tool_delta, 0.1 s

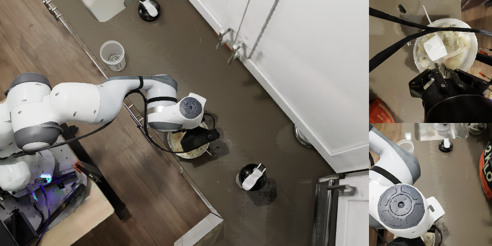R 24 1493 268, -1 100 0, -92 -1 -39, 19. Camera 1548, 1 98 19, 100 -1 0

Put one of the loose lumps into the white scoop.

R499500509502500501499
